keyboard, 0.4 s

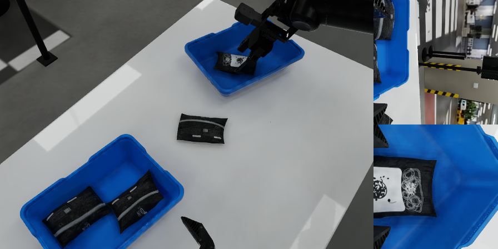R 160 818 804, -49 87 9, 18 0 98, 96. L -62 623 200, -54 19 82, 82 -8 56, 100. Camera 833, 0 82 57, 100 0 0

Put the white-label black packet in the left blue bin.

R> r1 x70
